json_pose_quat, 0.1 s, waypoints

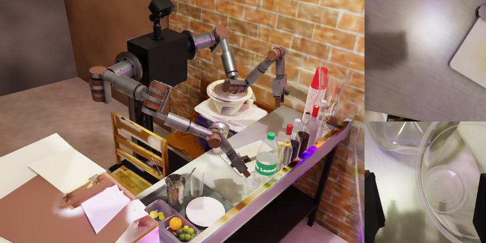R 794 -91 105, 42 39 -82, 84 -52 19, 42. L 655 379 235, 22 -9 -97, 29 -94 15, 72. Base. Camera 1511 -1209 1283, -59 57 -56, 70 72 0
{"right": {"position": [0.794, -0.091, 0.105], "rotation": [0.062, -0.819, -0.488, -0.294], "gripper": 0.042}, "left": {"position": [0.655, 0.379, 0.235], "rotation": [0.061, 0.981, 0.156, 0.100], "gripper": 0.072}, "base": [0.000, 0.000, 0.000]}

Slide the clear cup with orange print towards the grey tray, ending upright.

{"right": {"position": [0.799, -0.084, 0.094], "rotation": [0.061, -0.819, -0.490, -0.294], "gripper": 0.041}, "left": {"rotation": [0.062, 0.981, 0.156, 0.101]}}
